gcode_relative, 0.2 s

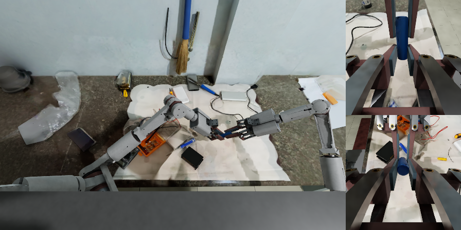R 446 -244 162, 5 71 -71, 100 -7 1, 17. L 448 -215 139, -6 -70 -71, -100 7 1, 16. Base. Head 0 56. Camera 116 1 806, 55 0 -83, 0 -100 0

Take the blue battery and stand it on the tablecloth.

T1 G91 G1 X0.0 Y0.0 Z0.0 A0.0 B0.0 C0.0 S11.3
T2 G91 G1 X0.0 Y0.0 Z0.0 A0.0 B0.0 C0.0 S0.0
